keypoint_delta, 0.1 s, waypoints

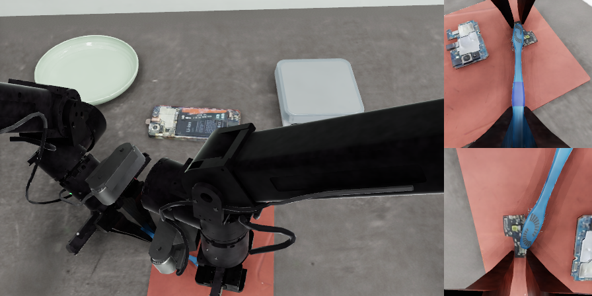R 8 597 258, 2 100 -1, 21 0 98, 10. L -105 589 318, 66 68 -32, -50 7 -87, 9. Camera 612, 0 78 63, 100 0 0

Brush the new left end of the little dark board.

R500500500501500504499500496 L497501486503501508494502491
